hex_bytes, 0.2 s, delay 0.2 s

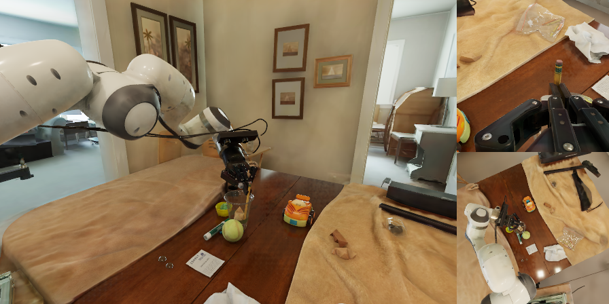R 58 300 626, 29 47 -83, -94 0 -34, 6. Camera 440, 0 27 96, 100 0 0

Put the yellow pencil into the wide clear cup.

8008008007F97FE7FDF1F
